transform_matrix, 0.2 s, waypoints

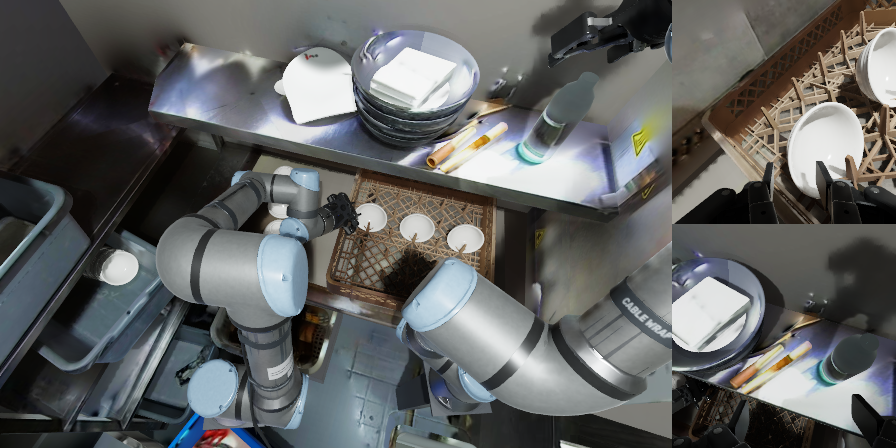R 373 -356 746, 51 -1 -86, 2 -100 3, 88. L 519 -57 121, 56 -59 -58, -83 -44 -36, 40. Camera -86 38 1063, 51 -3 -86, -5 -100 0
right matrix: 0.858 0.019 0.514 0.373 0.029 -1.000 -0.012 -0.356 0.513 0.025 -0.858 0.746; gripper: 0.088
left matrix: 0.043 -0.826 0.563 0.519 -0.678 -0.438 -0.590 -0.057 0.734 -0.356 -0.579 0.121; gripper: 0.040

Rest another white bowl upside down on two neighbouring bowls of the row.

left matrix: 0.046 -0.830 0.556 0.520 -0.670 -0.438 -0.599 -0.059 0.741 -0.345 -0.577 0.121
